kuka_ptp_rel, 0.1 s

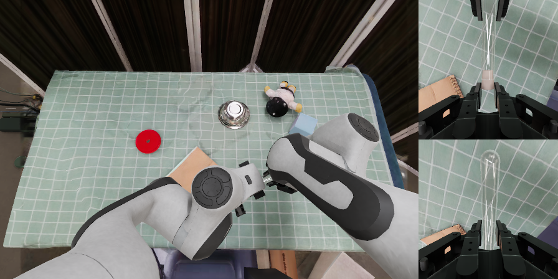R joints 16 -7 -16 -154 24 139 3, 375 -202 133, -11 30 -95, -92 -39 -2, 19. L joints -25 1 -22 -153 -14 167 -13, 328 -92 127, 12 -22 -97, -91 -42 -1, 18. Camera 226 -18 826, 37 1 -93, 3 -100 0

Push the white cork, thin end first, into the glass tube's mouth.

R: PTP_REL {A1 -0.01, A2 -0.04, A3 -0.04, A4 -0.08, A5 0.08, A6 0.05, A7 -0.17}
R: GRIP(0.0)
L: PTP_REL {A1 0.00, A2 0.05, A3 0.39, A4 0.84, A5 3.08, A6 -1.92, A7 -2.54}
L: GRIP(0.2)
